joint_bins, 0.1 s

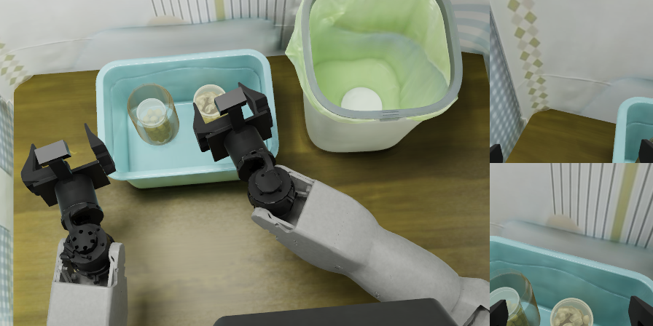R joints -16 -21 49 117 -41 -35 -44, 542 75 288, 88 33 -34, 35 -94 0, 79. L joints -21 16 3 -131 25 35 -29, 489 335 291, 92 28 -28, 29 -96 -1, 87. Camera 153 64 1273, 27 -2 -96, -8 -100 0

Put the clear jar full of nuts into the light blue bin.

128 128 128 128 129 129 128 225 128 128 128 128 128 128 128 248
